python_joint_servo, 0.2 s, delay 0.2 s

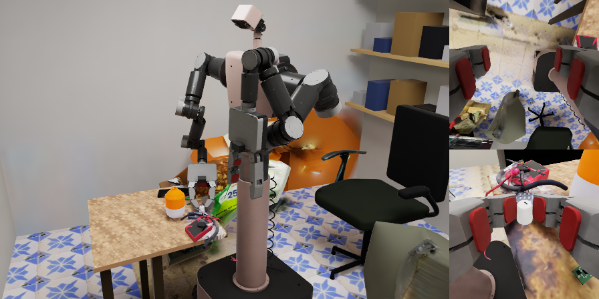R joints -62 110 30 60 -6 -94 14, 250 -55 24, 45 78 -43, 86 -51 -3, 23. L joints -148 -73 115 -116 -72 147 -72, 345 417 345, 2 -2 -100, 2 -100 2, 106. Torso joints 118. Base. Camera 1022 1389 912, -50 -80 -34, -85 53 0
right.servo_j([-1.081, 1.916, 0.522, 1.044, -0.106, -1.640, 0.240])
right.gripper.move(0.023)
left.servo_j([-2.580, -1.269, 2.004, -2.020, -1.256, 2.561, -1.255])
left.gripper.move(0.106)
torso.move(0.118)
base.move(0.000, 0.000, 0.000)

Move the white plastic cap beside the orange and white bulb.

right.servo_j([-1.037, 1.941, 0.550, 1.151, -0.126, -1.701, 0.231])
right.gripper.move(0.022)
